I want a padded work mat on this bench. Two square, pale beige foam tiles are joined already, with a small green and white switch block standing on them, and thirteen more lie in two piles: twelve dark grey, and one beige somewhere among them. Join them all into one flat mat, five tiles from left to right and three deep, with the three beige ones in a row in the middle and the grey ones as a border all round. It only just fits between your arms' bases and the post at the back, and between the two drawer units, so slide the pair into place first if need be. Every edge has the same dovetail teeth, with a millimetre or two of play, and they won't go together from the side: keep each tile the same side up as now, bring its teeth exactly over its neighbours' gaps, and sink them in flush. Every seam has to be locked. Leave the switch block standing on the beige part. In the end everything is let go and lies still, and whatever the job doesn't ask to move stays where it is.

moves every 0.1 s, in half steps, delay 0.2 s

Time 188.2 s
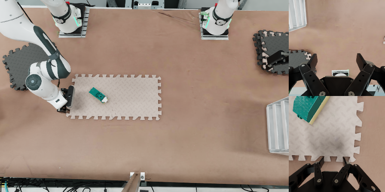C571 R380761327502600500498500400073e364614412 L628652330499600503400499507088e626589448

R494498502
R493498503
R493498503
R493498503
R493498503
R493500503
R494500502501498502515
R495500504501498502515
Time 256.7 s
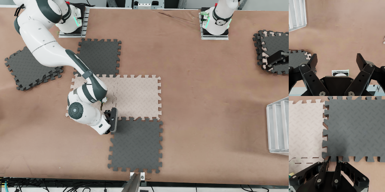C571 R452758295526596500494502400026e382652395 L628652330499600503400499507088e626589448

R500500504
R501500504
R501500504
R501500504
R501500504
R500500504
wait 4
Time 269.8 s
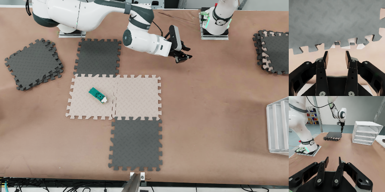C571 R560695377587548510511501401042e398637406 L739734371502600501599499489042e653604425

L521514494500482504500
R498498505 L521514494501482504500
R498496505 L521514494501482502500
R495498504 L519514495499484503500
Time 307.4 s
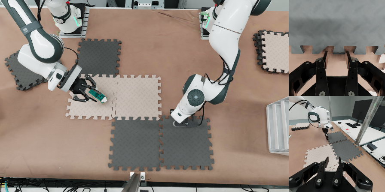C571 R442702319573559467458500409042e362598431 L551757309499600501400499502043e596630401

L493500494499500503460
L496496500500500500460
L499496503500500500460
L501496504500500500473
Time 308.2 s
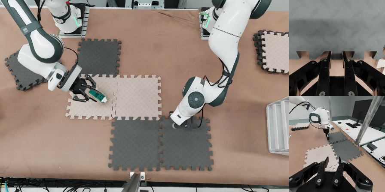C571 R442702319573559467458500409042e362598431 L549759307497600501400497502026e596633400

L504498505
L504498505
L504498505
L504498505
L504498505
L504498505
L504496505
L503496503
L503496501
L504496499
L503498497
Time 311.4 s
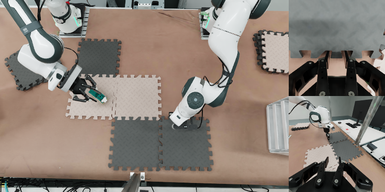C571 R442702319573559467458500409042e362598431 L548757305497600501400497502035e596633400

hold
L501494502
L501494502
L501496502
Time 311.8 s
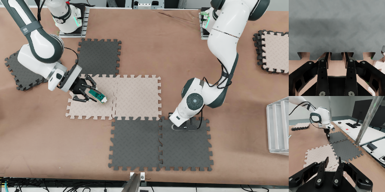C571 R442702319573559467458500409042e362598431 L548758305497600501400497502035e595635399

L501496504
L503504507
L502510510
L502510510
L502510510
L502510506
L501508502
L500506496
L501506491
L499506487
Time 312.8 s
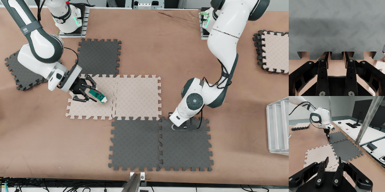C571 R442702319573559467458500409042e362598431 L548759305498600501400498502035e595635399

L500506483
L499506481
L500506478
L500506478
L502506478
L501504476
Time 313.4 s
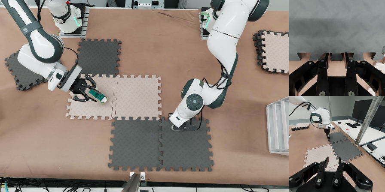C571 R442702319573559467458500409042e362598431 L548759304498600501400498502035e595636399

L501504476
L501504480
L500506485
L501502491501502502505
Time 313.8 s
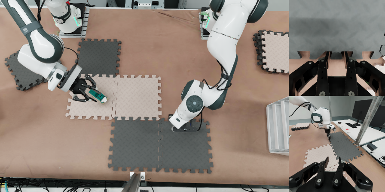C571 R442702319573559467458500409042e362598431 L548759302498600501400498502035e595637398

L503500497501502502505
L503480497501502502507
L503460497
L503428497
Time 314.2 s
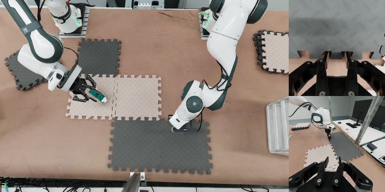C571 R442702319573559467458500409042e362598431 L548759302498600501400498502040e595637398

L504400499
L505412502
L506438504
L507470508
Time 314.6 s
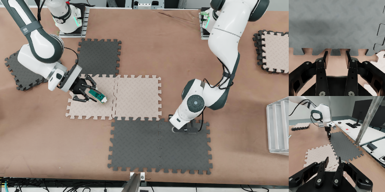C571 R442702319573559467458500409042e362598431 L548751301498600500400498502042e596635399

L508494510
L508504510
L508504510
L505500507
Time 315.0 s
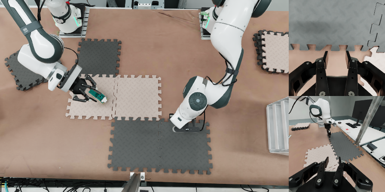C571 R442702319573559467458500409042e362598431 L548745300498600500400498502042e596632400

L502496506
L497494503
L495492504
L495494504
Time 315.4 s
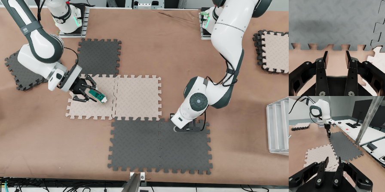C571 R442702319573559467458500409042e362598431 L549746301498600501400498502042e597632400

L495496504
hold
hold
hold
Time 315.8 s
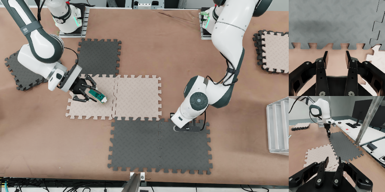C571 R442702319573559467458500409042e362598431 L549745301498600501400498503042e597631401

L497502497
L497502497
L497502497
R519504514501496504500 L501478497
R539506528502492506500 L505454502498502501500
R558510544504488509500 L530450516498508501500
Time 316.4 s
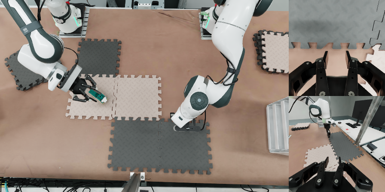C571 R442702319573559467458500409042e362598431 L549745302497600501400497503042e597630401

R571512554504488511500 L554452533500516500500
R572512557503488514500 L576468550499520498500
R571512560503486514500 L587482558499522498500
R567510562503486514500 L592492563499522498500
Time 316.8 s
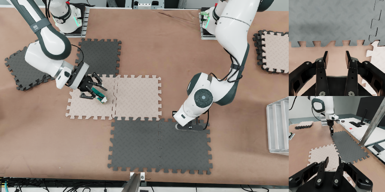C571 R451704325573562472464501407042e365598431 L552740302497600500400497508042e599625403

R563508561501486514500 L590496565499524498500
R561508562501488514500 L588496564499524498500
R561508562501488514500 L587494562497522499500
R560506564501488514500 L586492559497522499500
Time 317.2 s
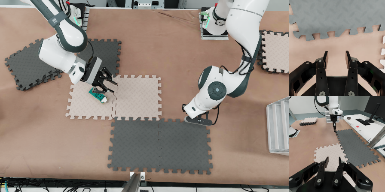C571 R462706334571567480471502404042e369598431 L565739310497600500402497519042e605616408

R558506565500488515500 L586490559497522499500
R554506565500488515500 L585490557497520499500
R551508564500488515500 L584490555497520499500
R530504542498492512500 L582490554497518499500
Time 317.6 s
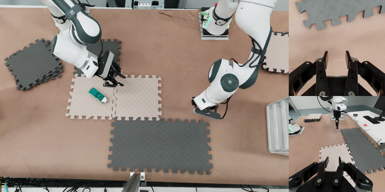C571 R473708343568572486478502403042e373598432 L578739318497600500405497530042e611609413

R509498522497496508500 L582488554496518501500
R491496506 L581488552496518501500
R483494496 L581488552496518501500
R483494496 L581488552496516501500
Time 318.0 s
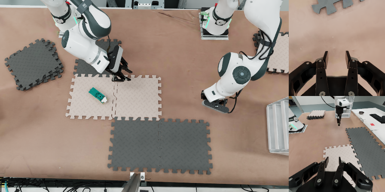C571 R480709351566575490482502402042e376598433 L591739325497600500408498539042e616603419

R487494499 L578486551496514501500
R490494502 L576486550496514501500
R493496505 L576486550496514501500
R495498504 L577486547496512501500
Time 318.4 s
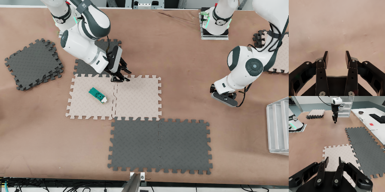C571 R479709350565575489482501402042e376598433 L604739333497600499412498547042e621599424

L579486546496512501500
L580486546496512501500
L580484544496510500500
L582484543496510500500
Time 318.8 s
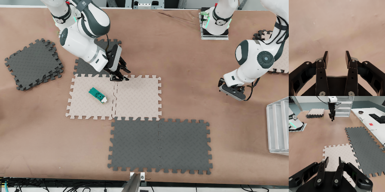C571 R478708350564576488482500402042e376597435 L617740341496600499415497553042e624596430

L582484543496508500500
L582484543496508501500
L582484543496506501500
R504500499 L583484540496506500500
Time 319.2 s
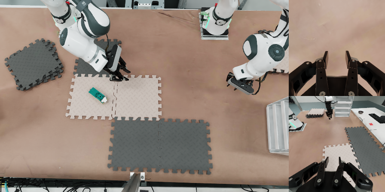C571 R478708350564576488482500402042e376597435 L629740348496600498418497557042e627593435

R504500500 L583484540496506500500
R504500500 L582484539496504500500
R504500500 L580484539496504501500
R504500500 L582484539
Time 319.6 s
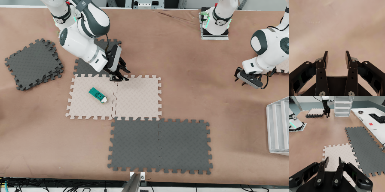C571 R478708350564576488482500402042e376597435 L642740356495600498420497560042e630592439

R504500500 L582484539494502500500
R504500499 L582484539494500500500
L580484539
L581484541
